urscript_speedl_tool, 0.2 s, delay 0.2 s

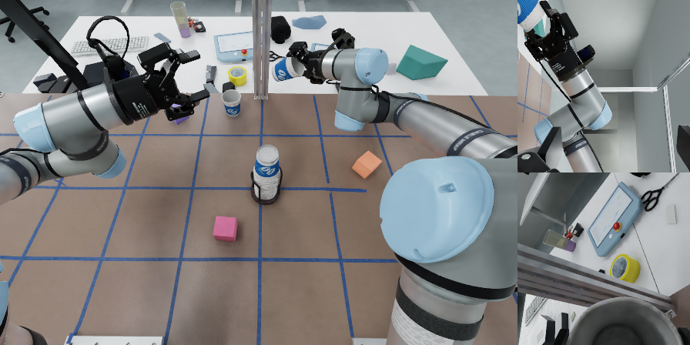R 123 484 697, -45 50 74, 62 77 -15, 80. L -112 306 406, 87 0 50, 0 -100 0, 88. Camera 734, 0 87 49, 100 0 0

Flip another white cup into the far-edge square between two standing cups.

speedl(in_tool([-0.086, 0.096, 0.129, -0.82, -0.29, -0.83]), a=5) # right
rq_move(23) # right
speedl(in_tool([0.000, 0.000, 0.000, 0.00, 0.00, 0.00]), a=5) # left
rq_move(0) # left
